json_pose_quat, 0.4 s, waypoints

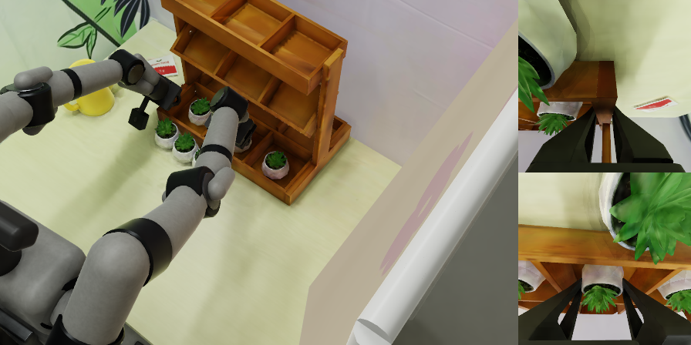R 594 10 44, 33 -4 -94, 4 100 -2, 58. L 609 212 43, 46 -6 -88, 12 99 -1, 22. Camera -135 -494 1275, 46 28 -84, 52 -85 0
{"right": {"position": [0.594, 0.010, 0.044], "rotation": [0.166, 0.019, 0.986, -0.015], "gripper": 0.058}, "left": {"position": [0.609, 0.212, 0.043], "rotation": [0.240, 0.058, 0.969, -0.018], "gripper": 0.022}}

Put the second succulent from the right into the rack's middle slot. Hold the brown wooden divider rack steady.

{"right": {"position": [0.591, 0.019, 0.039], "rotation": [0.163, 0.016, 0.987, -0.004], "gripper": 0.074}, "left": {"rotation": [0.239, 0.059, 0.969, -0.018], "gripper": 0.007}}
